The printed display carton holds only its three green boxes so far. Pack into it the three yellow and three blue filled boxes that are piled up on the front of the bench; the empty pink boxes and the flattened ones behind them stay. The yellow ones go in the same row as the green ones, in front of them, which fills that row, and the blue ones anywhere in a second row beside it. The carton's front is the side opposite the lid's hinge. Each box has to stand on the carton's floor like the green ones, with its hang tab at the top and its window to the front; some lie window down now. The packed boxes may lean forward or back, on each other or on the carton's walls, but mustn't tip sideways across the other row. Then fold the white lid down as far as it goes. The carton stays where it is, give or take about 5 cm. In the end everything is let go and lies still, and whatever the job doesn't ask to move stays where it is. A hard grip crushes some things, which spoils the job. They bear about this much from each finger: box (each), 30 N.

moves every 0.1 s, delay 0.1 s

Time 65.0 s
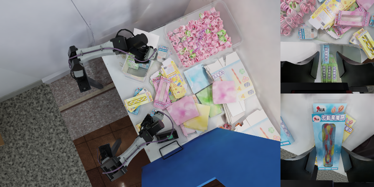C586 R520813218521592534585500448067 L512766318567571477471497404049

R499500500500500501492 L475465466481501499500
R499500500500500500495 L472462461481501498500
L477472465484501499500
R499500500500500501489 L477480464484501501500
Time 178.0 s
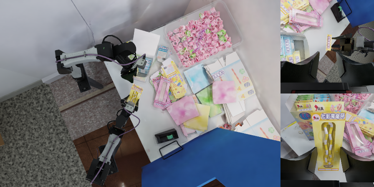C586 R493780265543516589590499456060 L493747286559557443469451418049

R498472510509498495490
R497473510508498495490
R497476509508498496490
R497476509507498496490
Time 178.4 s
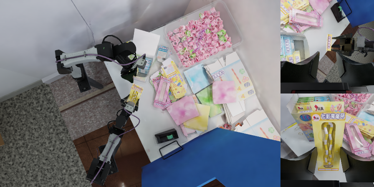C586 R493779265543514589590498457060 L493747286559557443469451418049

R498478508507499497490
R499481507505499497490
R500486505504500498490
R501493502
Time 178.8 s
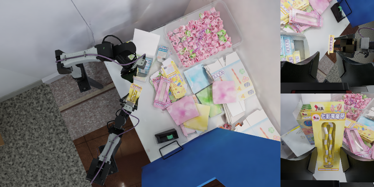C586 R492774267542508590591498458060 L493747286559557443469451418049

hold
hold
hold
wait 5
L507502492500502500488
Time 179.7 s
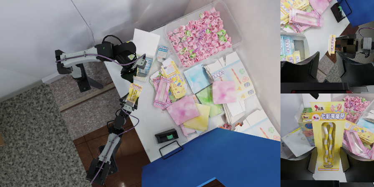C586 R492773268542507590591498458060 L493747286559557443469451418049

L514504485500504501488
L514503486500504500492
L516500488501504499495
L514495491501503497495
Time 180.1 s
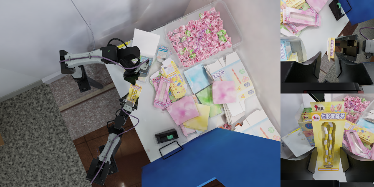C586 R492773268542507590591498458060 L496751282554559440467450420037

L515493490501503497500
L513496490501502497500
L511496494501501498500
L508496496501501498500
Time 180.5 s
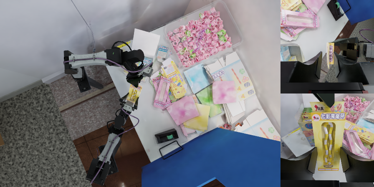C586 R492773268542507590591498458060 L499753278552559438464450421033

L508496498501501499500
L507497497
L506498496500501500500
L504499496
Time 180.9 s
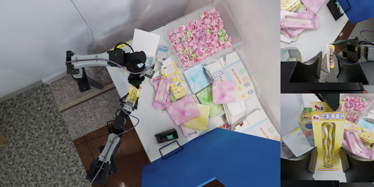C586 R492773268542507590591498458060 L501754277550560437463449422033

L504497497501500500485
L504496499501500499485
L504495501501500499490
L504496504
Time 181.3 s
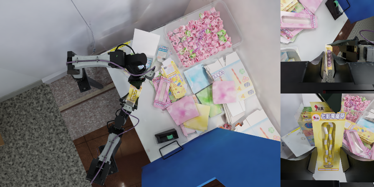C586 R492773268542507590591497458060 L501754275549560437462449423018

L504496504
L503496504
L502497503501499500490
L500498503501499500490
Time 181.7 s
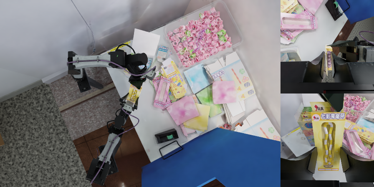C586 R492773268542507590591497458060 L502754275549559436461449423016

L498500502500499501494
L497499500
L497499500
L497499499
L498499500
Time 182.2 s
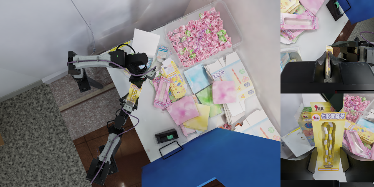C586 R492773268542507590591497458060 L503754275550560437462450422007

L498499499
L498499499
L498499499
L498499500
L498499500500500500493
L498499500500500500493
L498498498
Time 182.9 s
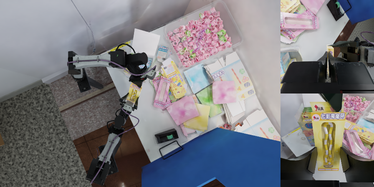C586 R492773268542507590591498458060 L503754276550561438463450422002

L498498497
L498498498
L498498498
L498498499
L499498499
L499498499
L499498499
L499498499
L499498500
L499498500
hold
L499499499
L499499499
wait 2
R500500500500500500527
R500500499500500500527
R500500500500500500519
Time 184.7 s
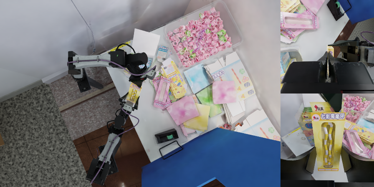C586 R492773268542507590591498458076 L502754276549561438463450422001

L502498501
L503498502
L504499502
R496501485499501500500 L504499502
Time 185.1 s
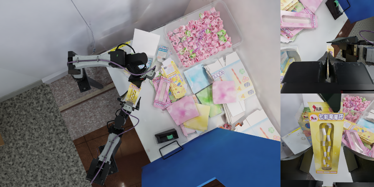C586 R492773268542507590591498458086 L501754275548561437463449423001

R491502471498502501500 L504500502
R490501466497503501500 L504500502
R487494463498504503500 L504500502
R485495462496505505500 L504500502
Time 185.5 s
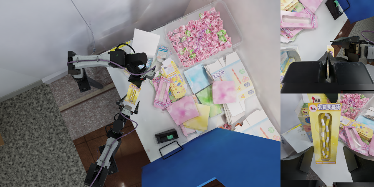C586 R490773261544508590590497457086 L501754275548560437463449423001

R483504464494505507500 L503500502
R488504467491507510500 L497489510503495497499
R494505470488510513500 L490478517506491497499
R497508473487510513500 L488474518506490497499
